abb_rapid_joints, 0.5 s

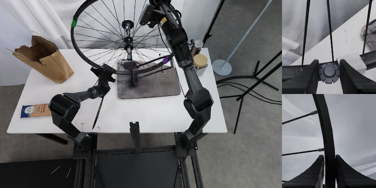R joints 28 98 -129 -19 31 -50, 440 -99 630, 94 33 10, 5 -42 90, 13. L joints -34 97 -45 -67 -41 88, 423 197 190, 91 15 -38, -15 -74 -66, 28. Camera -192 -48 1021, 46 1 -89, -2 -100 -2
T_ROB_R: MoveAbsJ [28.3,97.6,-128.6,-18.7,31.3,-50.3], vmax, fine, tool0;
T_ROB_R: g_MoveTo 13.3;
T_ROB_L: MoveAbsJ [-33.7,96.8,-45.0,-67.4,-40.9,88.3], vmax, fine, tool0;
T_ROB_L: g_MoveTo 27.6;

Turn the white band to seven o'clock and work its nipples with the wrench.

T_ROB_R: g_MoveTo 9.2;
T_ROB_L: MoveAbsJ [-26.4,92.3,-46.5,-69.6,-22.3,101.2], vmax, fine, tool0;
T_ROB_L: g_MoveTo 0.0;
